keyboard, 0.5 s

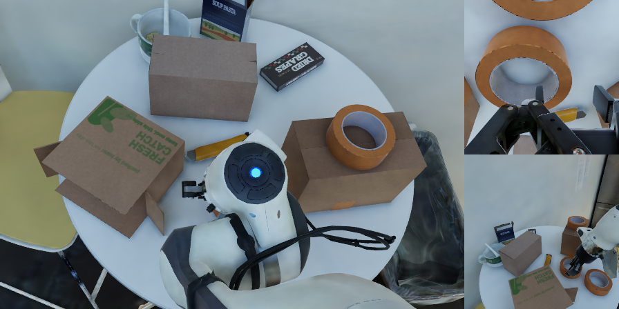R 66 756 369, -3 93 37, -100 0 -8, 55. Camera 824, 10 85 51, 99 -12 0

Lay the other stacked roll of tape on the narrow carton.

> a1 f31 w6 x3
